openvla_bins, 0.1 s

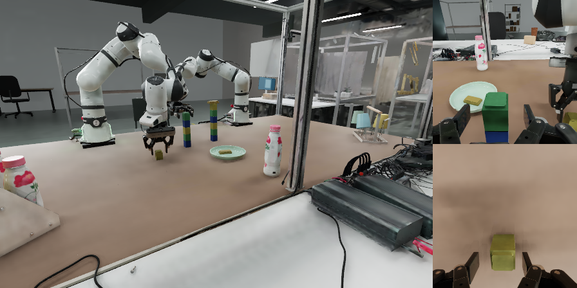R -276 39 1083, -8 86 50, -91 14 -38, 64. L -167 -153 1222, 50 51 -70, -85 15 -50, 76. Camera 386, 0 -96 -29

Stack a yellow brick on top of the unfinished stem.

128 128 128 128 128 128 185 128 127 127 127 129 128 221
